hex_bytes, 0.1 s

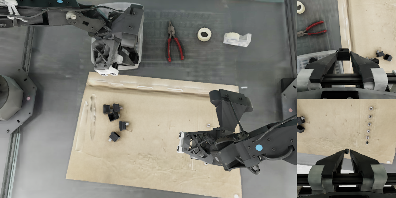R 96 652 35, -25 96 8, 95 26 -16, 7. L -68 623 261, 49 86 -13, -19 -4 -98, 25. Camera 788, -4 97 24, 100 4 0

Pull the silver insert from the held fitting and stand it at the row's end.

75D89B9257337D77D1FFF7356D581F83C6D978BFE8
